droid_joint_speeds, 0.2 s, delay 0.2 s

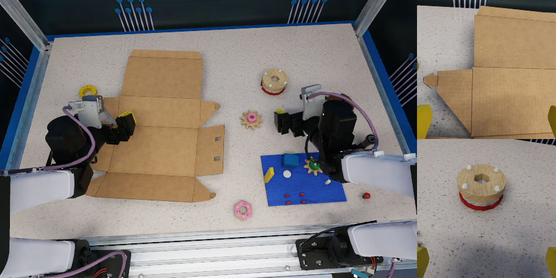R joints 4 86 22 36 -2 -6, 373 -258 70, 88 13 -46, 19 -98 8, 93. L joints 2 89 21 46 12 -4, 378 262 82, 90 -23 -37, -19 -97 14, 93. Camera -1 6 696, 42 -1 -91, -5 -100 -1

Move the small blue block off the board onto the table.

[0.00, -0.66, 0.30, -1.35, -0.10, -0.36, 0.35, 0.00, 0.00, 0.00, 0.00, 0.00, 0.00, 0.00]
